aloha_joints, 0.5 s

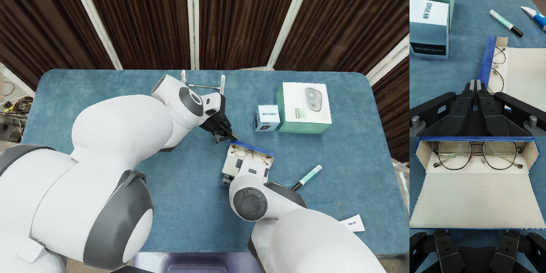R joints 49 24 -32 -143 -59 184 42, 457 -62 26, 34 -4 -94, -10 -99 0, 60. L joints -9 40 -1 -104 -65 126 72, 606 2 56, -5 -75 -66, -97 -13 22, 1. Camera 264 35 853, 37 8 -93, 23 -97 1
[-0.150, 0.694, -0.022, -1.812, -1.141, 2.200, 1.248, 0.01, 0.857, 0.411, -0.551, -2.503, -1.029, 3.203, 0.729, 0.71]

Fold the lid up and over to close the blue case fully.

[-0.147, 0.697, -0.026, -1.822, -1.144, 2.204, 1.260, 0.00, 0.536, 0.323, -0.241, -2.458, -0.785, 3.056, 0.390, 0.71]
